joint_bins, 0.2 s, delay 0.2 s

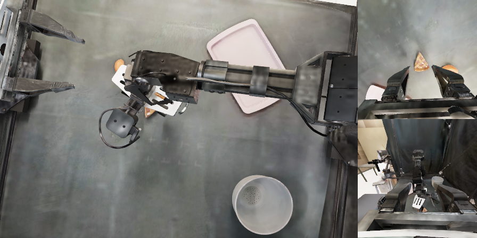R joints 0 -55 68 0 -13 0, 8 -169 313, 2 100 -1, 100 -2 0, 62. L joints -1 42 -28 10 73 -73, 19 -70 50, 15 -4 -99, -37 -93 -2, 62. Camera 96 10 735, -6 -1 -100, -15 99 0

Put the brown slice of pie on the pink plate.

128 128 128 128 128 128 255 128 128 129 128 127 128 255
